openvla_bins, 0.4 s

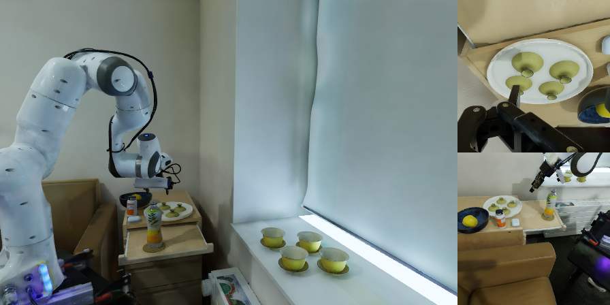R -335 194 1283, -4 75 66, -100 -4 -2, 85. Camera 558, -1 -99 -13

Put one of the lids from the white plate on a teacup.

134 145 173 113 153 129 254
